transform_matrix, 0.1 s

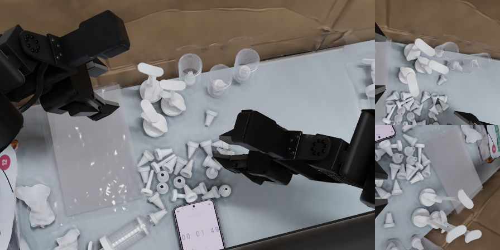R 291 -53 106, 35 58 -74, 86 -50 1, 25. L 408 119 193, 4 -42 -91, -100 -9 0, 54. Camera 160 45 921, 22 -5 -97, -22 -98 0
right matrix: 0.364 0.865 0.347 0.291 0.645 -0.502 0.576 -0.053 0.672 0.014 -0.741 0.106; gripper: 0.025
left matrix: 0.082 -0.996 0.041 0.408 -0.902 -0.091 -0.423 0.119 0.425 -0.002 -0.905 0.193; gripper: 0.054

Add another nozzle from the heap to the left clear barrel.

right matrix: 0.370 0.864 0.341 0.269 0.641 -0.503 0.580 -0.047 0.672 0.004 -0.740 0.096; gripper: 0.026
left matrix: 0.083 -0.996 0.041 0.409 -0.901 -0.092 -0.423 0.119 0.425 -0.002 -0.905 0.193
